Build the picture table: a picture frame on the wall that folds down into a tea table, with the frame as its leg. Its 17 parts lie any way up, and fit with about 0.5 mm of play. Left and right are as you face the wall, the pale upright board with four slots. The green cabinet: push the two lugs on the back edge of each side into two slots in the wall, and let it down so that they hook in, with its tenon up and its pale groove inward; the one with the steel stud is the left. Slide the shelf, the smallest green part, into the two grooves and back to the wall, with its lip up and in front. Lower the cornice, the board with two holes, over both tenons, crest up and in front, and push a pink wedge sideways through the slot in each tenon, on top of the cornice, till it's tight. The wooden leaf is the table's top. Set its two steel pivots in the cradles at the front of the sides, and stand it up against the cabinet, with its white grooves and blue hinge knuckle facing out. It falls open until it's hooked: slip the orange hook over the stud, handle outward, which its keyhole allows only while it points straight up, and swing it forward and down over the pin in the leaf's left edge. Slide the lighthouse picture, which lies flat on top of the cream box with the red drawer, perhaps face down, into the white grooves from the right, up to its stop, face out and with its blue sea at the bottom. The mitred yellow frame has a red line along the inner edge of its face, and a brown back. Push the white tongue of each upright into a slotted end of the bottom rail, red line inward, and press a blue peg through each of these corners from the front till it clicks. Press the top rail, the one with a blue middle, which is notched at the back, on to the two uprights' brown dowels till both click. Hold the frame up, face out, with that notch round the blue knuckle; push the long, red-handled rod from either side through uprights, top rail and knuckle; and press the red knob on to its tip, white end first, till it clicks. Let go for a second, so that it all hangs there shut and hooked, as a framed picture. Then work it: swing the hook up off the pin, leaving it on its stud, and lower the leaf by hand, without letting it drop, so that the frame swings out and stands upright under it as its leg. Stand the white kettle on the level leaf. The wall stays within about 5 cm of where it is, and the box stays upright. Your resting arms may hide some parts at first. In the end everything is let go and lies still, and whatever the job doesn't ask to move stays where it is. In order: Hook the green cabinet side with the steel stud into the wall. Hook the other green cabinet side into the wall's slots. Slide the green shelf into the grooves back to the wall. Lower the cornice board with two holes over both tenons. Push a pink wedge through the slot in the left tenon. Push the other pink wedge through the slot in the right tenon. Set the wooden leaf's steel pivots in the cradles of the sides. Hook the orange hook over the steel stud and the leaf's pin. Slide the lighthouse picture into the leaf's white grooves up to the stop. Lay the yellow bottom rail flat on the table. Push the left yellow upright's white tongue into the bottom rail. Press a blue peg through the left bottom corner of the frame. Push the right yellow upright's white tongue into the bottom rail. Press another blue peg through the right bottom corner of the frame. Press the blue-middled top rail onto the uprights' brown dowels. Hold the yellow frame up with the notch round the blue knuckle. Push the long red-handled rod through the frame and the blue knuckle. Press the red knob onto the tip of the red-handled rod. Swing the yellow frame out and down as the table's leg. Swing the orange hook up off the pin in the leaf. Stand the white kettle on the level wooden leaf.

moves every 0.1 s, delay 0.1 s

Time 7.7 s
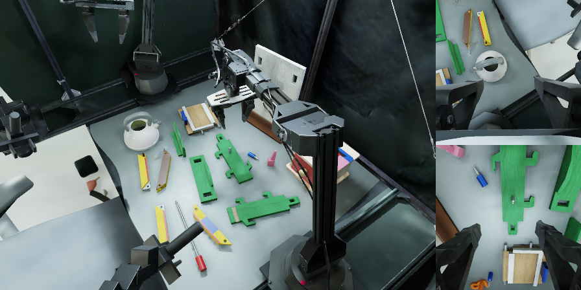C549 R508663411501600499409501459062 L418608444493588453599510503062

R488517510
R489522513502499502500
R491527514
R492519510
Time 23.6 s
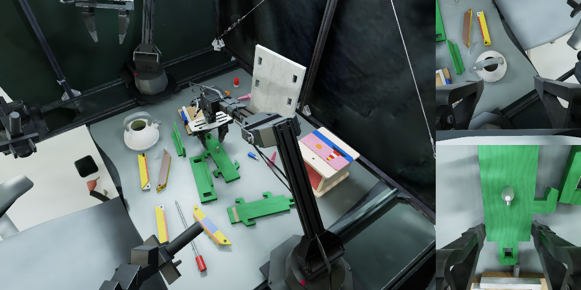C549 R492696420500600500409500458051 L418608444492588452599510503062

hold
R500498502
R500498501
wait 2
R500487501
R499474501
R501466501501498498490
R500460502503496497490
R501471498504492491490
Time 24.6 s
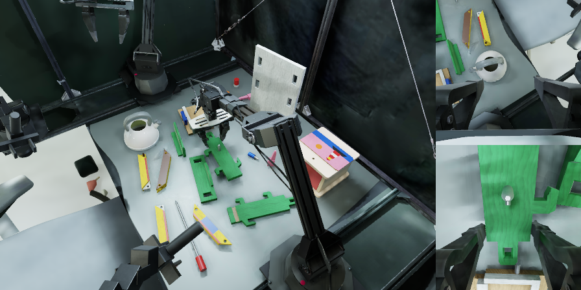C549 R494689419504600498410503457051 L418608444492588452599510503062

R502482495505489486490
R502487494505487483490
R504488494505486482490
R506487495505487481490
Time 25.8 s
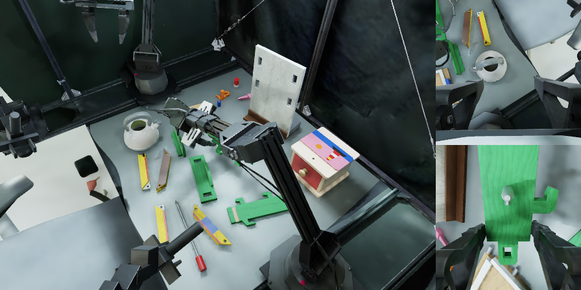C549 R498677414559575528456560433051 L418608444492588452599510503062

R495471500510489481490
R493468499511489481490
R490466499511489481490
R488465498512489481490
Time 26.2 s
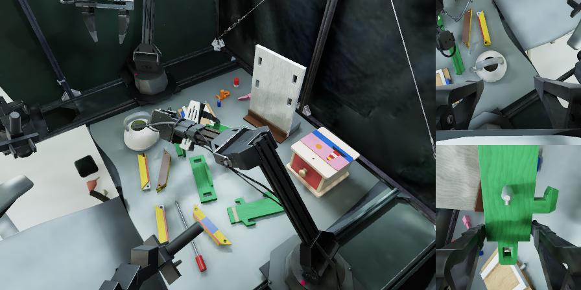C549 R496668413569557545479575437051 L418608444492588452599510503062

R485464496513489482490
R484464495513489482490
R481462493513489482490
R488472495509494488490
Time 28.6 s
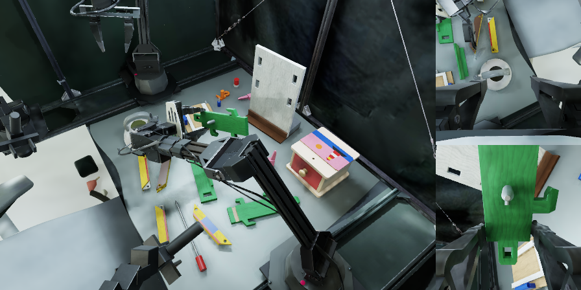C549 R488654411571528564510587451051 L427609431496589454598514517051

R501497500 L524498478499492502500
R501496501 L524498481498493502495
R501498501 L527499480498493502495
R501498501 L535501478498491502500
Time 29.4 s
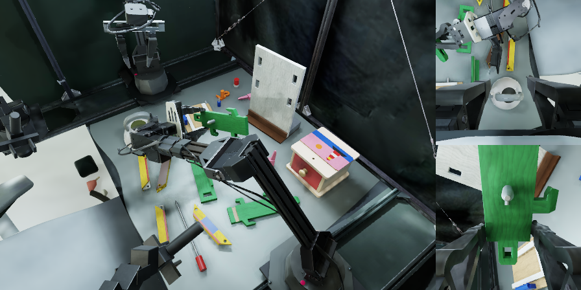C549 R489653411572528564510587451051 L447612418500589454592518535042

R502498501 L529499489498493501500
R501498500 L529499491497494501495
R502498501 L532500490497494501495
L540502490497492501500
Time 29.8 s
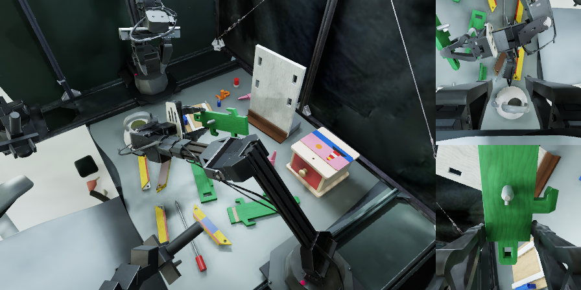C549 R489653411572528564510587451051 L458615413502589454588521543037

L531499493497493501500
L530499495497494501500
L533501495497494501500
L540502496497492501500
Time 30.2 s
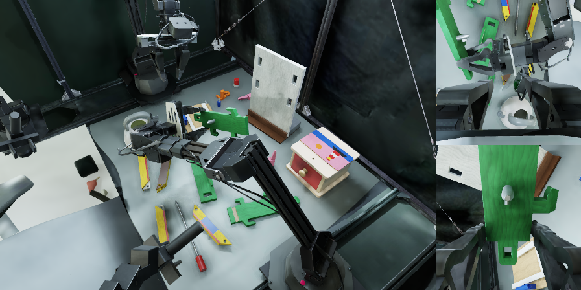C549 R489653411572527564510587452051 L469617411503588454583523550037

L531499498497494500500
L530500499497494500500
L533502498496494500500
L538504498496493500500
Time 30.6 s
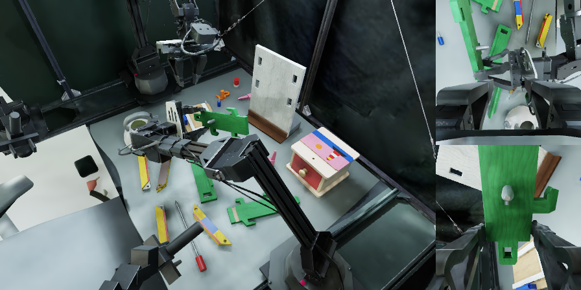C549 R489653411572527564510587452051 L481621410505588453578525557037

L531500501497494499500
L529503500497495499500
L530506498497495499500
L534509499496494500500
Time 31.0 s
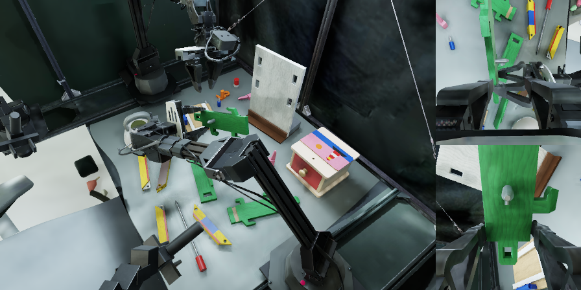C549 R489653411572527564510587452051 L492626409508588453574527562037

L527505500496495500500
L517505497497497499500
L509507493498499498500
L504507491498500498500
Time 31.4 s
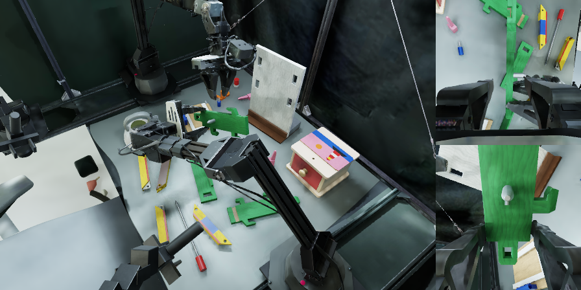C549 R489653411572527564510587452051 L500631408510587452570528566037

L501506492
L498506493
L497505495
L497502496
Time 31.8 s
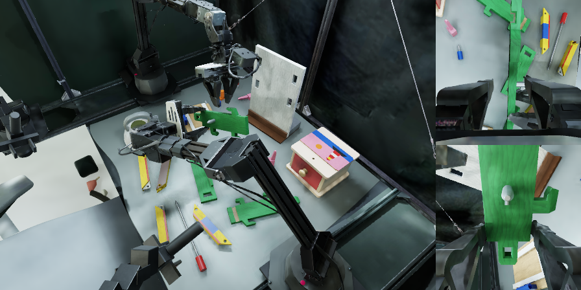C549 R489653411572527564510587452051 L502636406510587452569528566037

L498502496
L498502496
L497501496
L496499497
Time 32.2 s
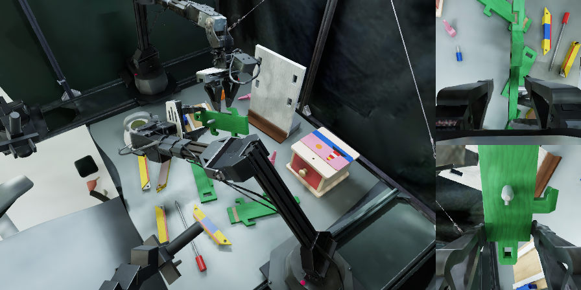C549 R489653411572527564510587452051 L502638405510587452569528566037

L496496498
L496494499
L496494499
L497494499
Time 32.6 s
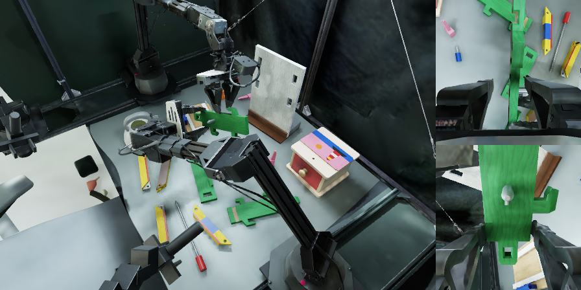C549 R489653411572527564510587452051 L502639404510587452569528566037

L496494500
L495494500
L496494500
L495493500
L496493500
L496493499
L496492500498501498500
L496492499
L496492500
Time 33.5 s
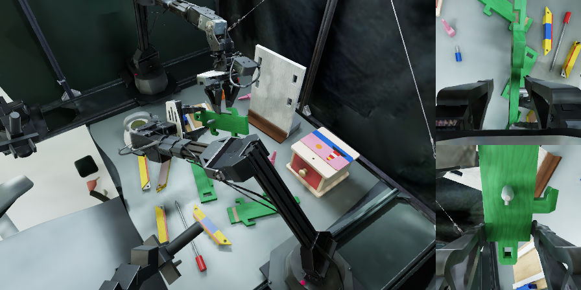C549 R489653411572527564510587452051 L502640404510587452569528566037

L496491500
L495492500
L495487497499502497500
L495482494499503496500
L494482494498502496500
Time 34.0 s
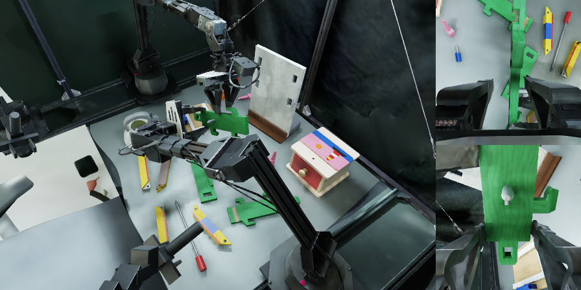C549 R489653411572527564510587452051 L502639404511587453571527565037

L496485496498501497500
L498487498498500498500
L498487499497500498500
L499490500
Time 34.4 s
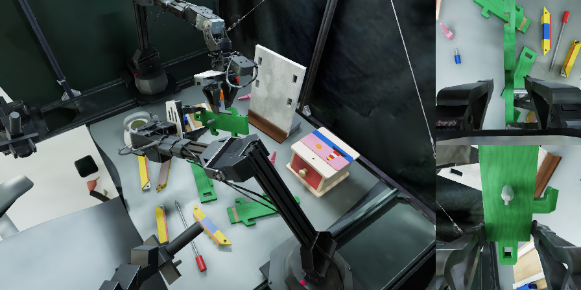C549 R489653411572527564510587452051 L502638403511587453571526565037

L499493501498500500500
L499496503
L499497503
L501495503
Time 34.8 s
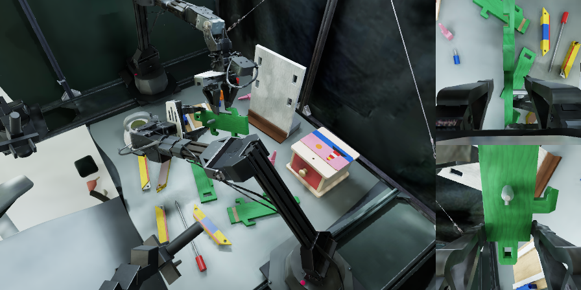C549 R489653411572527564510587452051 L501639402511587452571527565037

L500495503
L500494503
L501493504
L500493503
L500494503
L500494503
L500493503
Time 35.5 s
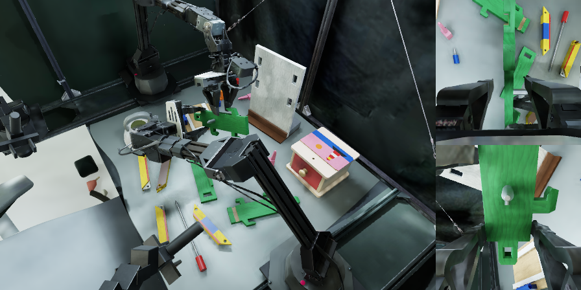C549 R489653411572527564510587452051 L501639402510587452571527565037

L500493503
L500493503
L500492502
L500492502
L500492502
L500491503
L500493502
L500492502
L500492502
L500492502
L500488504498499499500
L501483506497498498500
L501484505497498498500
L500485504497499499500
L499488503
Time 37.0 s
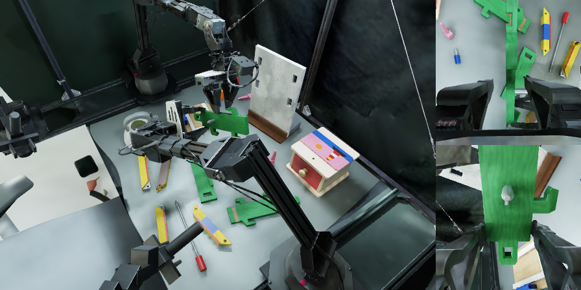C549 R489653411572527564510587452051 L502638403511587452571527565037

L499488503
L499490502
L499492502
L499492502
L499491502
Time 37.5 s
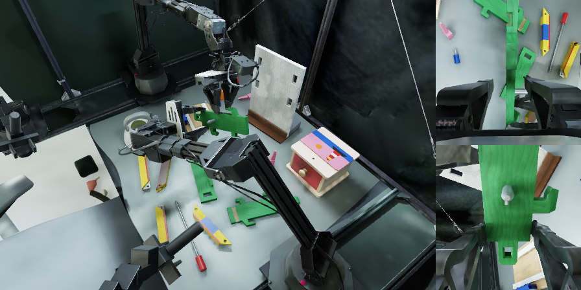C549 R489653411572527564510587452051 L502639403511587451570528565037

L499491502
L499490502
L498490502
L499490502
L499491503
L499490502
L500492502
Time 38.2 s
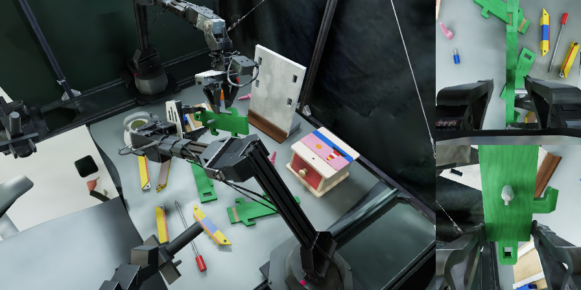C549 R489653411572527564510587452051 L502638403511587451570528565037

L499493502
L499493502
L499493502
L499493501
L499492502
L499492501
L500492501
L500492501
L499492502
L500492502
L500493502
L499492502
L500497499500500499500
L501502497
L501504495
L501506494
L499506494
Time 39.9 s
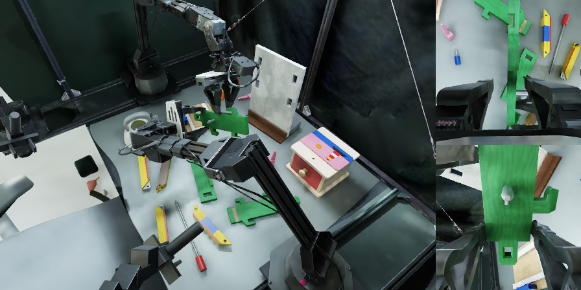C549 R489653411572527564510587452051 L503639403512586451570528566037

L498507494
L498508494
L497508494
L497507494
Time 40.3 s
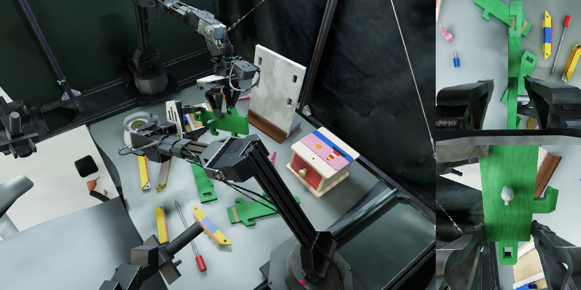C549 R489653411572527564510587452051 L503642401512586451570527566037

L496504496
L497502498
L497501498
L498500499
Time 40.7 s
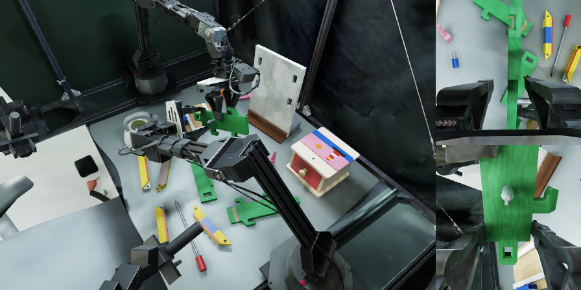C549 R489653411572527564510587452051 L503643400512586451570527565037

L497501498
L497500498
L497500498
L497500498
L497500498
L497500498
L497499498
L497500498
L497500498
L496502497
L494504496
L494505496
L495503497
L498501499
hold
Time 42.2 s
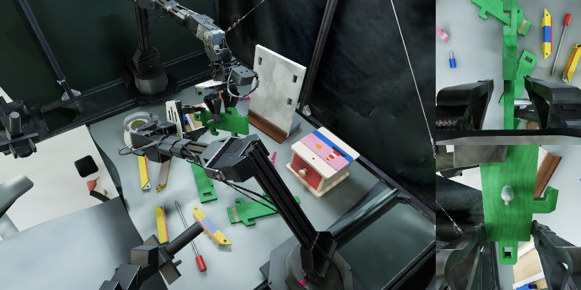C549 R489653411572527564510587452051 L502644399512586451571527565037

hold
L500497501
L501495502
L502496502
L502495501
L503494501
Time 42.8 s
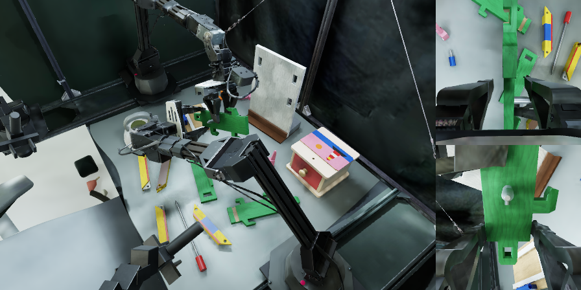C549 R489653411572527564510587452051 L502644400511587452571527565037

L503495500
L503494500
L503494500
L503494500
L503495500
L503494500
L504495501
L504495501
L503495500
L502495500
L503496501
L502496500
L502495500
L503495500
L502496500
L502497500
L502496500
L502496500
L502497500
L502496500
L503496501
L502496500
L502496500
L503497501
L502496500
L503496501
L505496500
L506496499499499499500
L506497499
L505498500
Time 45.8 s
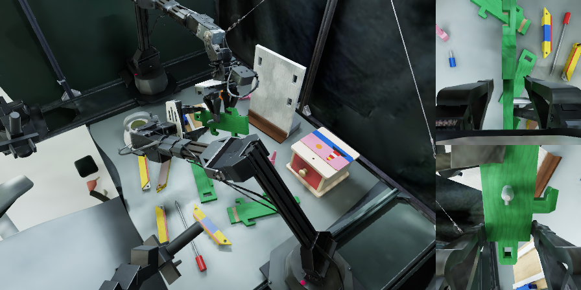C549 R489653411572527564510587452051 L502644399511587451571527565037

L504498500
L504497500
L503497501
L502497501
L501497501
L502497501
L502497501
L502497501
L502497501
L503497502
L502497501
L502497501
L502496501
L502497501
L502497501
L502497501
L502497501
L502498501
L502497501
L502497501499499499463
L502497501499499499463
L501497502500499500477
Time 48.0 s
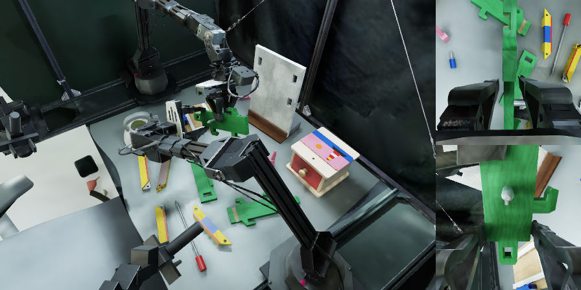C549 R489653411572527564510587452051 L502644399512586451571527565012

L501498502500499500489
L501497502500499500489
L501497502500499500489
L501497502
L501497502
L501497502
L501497502
L501498502
L501497502
L501497501
L501497501
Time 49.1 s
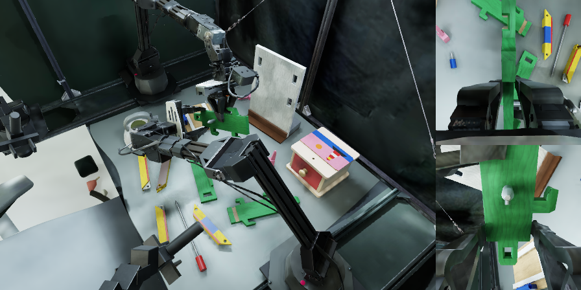C549 R489653411571527564510587452051 L502644399512586451570527566012

L501498501
L501498501
L501498501
L500497501
L501498501
L501498501
L500498501
L501498501
L501497501
L501498501
L501498501
L500498500
L501497501
L501497501
L501498501
L501498501
L501498501
L501498501
R500501500500500500514 L501498501
R499500500500500501512 L501498501
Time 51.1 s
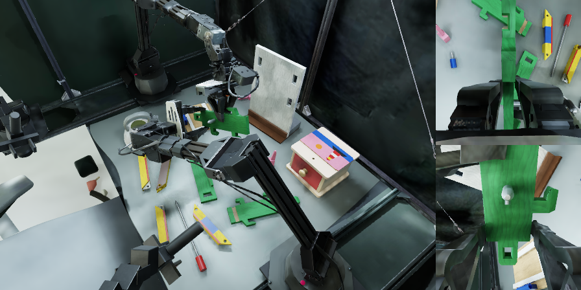C549 R489653411572527564510587452051 L503644399512587451570527566012

R500500500500500500510 L500498500
L499498498
L498498498
R499501501 L499498498
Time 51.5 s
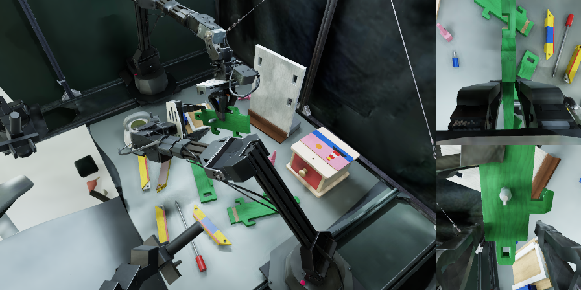C549 R489653411572527564510587451061 L503643400512587452570527566012

R498501501 L499499498
R499500501 L499499498
R498500502 L499499498
R498501502 L499499498
L498500498
R499500501 L498499498
L499500498
R492498495 L499499498
R485496489
R479495484500498501500
R475498482
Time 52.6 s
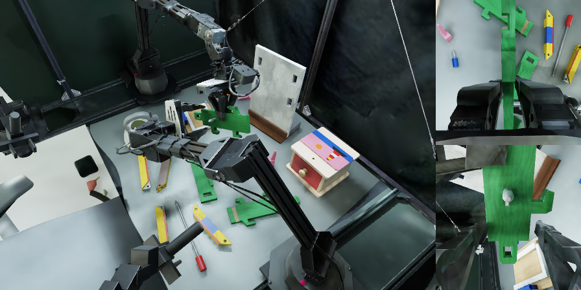C549 R487651408572527564510587452061 L503643400512587452570527566012

R480501487
R483502489
R486503491
R486503491
